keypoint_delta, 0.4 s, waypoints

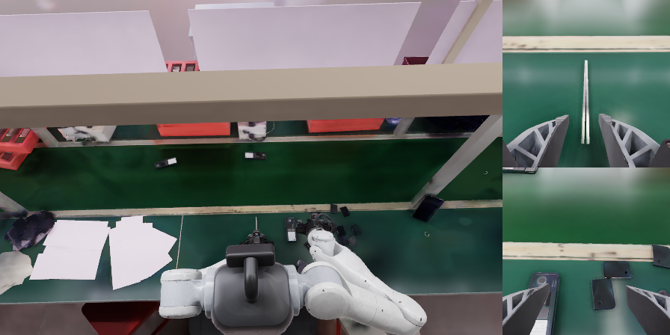R 229 1248 523, -3 71 70, 100 0 4, 71. L -6 1332 496, -1 68 73, 100 0 1, 28. Camera 1354, -2 84 55, 100 2 0

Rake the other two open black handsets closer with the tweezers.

R500500500496500500505500500 L502508497494501499503501498
